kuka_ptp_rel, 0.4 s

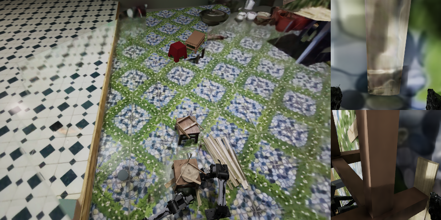R joints -16 156 76 -28 -51 -22, 327 -266 111, 1 79 -61, -4 -61 -79, 94. L joints -70 153 76 -11 0 -88, 126 -47 61, 1 -4 -100, 30 -95 4, 81. Camera -8 147 1897, 59 -9 -81, -14 -99 0

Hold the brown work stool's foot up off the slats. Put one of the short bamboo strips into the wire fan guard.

R: PTP_REL {A1 4.62, A2 3.33, A3 1.74, A4 3.29, A5 0.07, A6 3.95}
L: PTP_REL {A1 0.14, A2 4.92, A3 4.54, A4 -0.71, A5 0.23, A6 0.56}
L: GRIP(80.4)
